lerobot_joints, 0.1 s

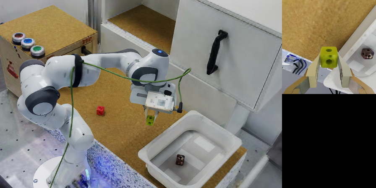R joints -14 -38 -15 -144 -15 103 -6, 275 -205 159, -9 -6 -99, 51 -86 0, 33. Camera -634 -852 1275, 59 47 -66, 67 -74 7
{"j1.pos": -13.8, "j2.pos": -38.4, "j3.pos": -15.3, "j4.pos": -143.9, "j5.pos": -15.5, "j6.pos": 103.0, "j7.pos": -6.1, "grip.pos": 41}

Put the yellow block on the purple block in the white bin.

{"j1.pos": -14.5, "j2.pos": -35.0, "j3.pos": -17.9, "j4.pos": -141.0, "j5.pos": -16.4, "j6.pos": 103.8, "j7.pos": -9.1, "grip.pos": 0}
